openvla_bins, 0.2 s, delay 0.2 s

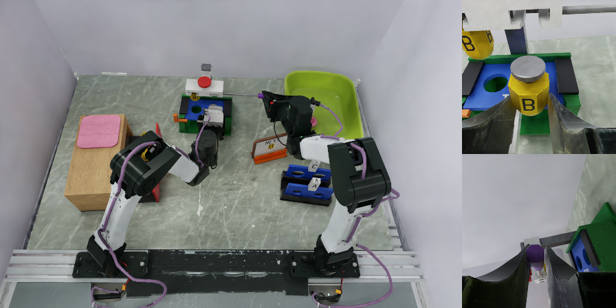R 117 -191 1009, -21 -72 66, -5 69 73, 16. L -62 -127 1048, 5 -87 49, 100 8 4, 35. Camera 946, 4 -51 -86

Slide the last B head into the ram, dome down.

128 128 128 128 128 128 26 128 128 128 127 128 128 0
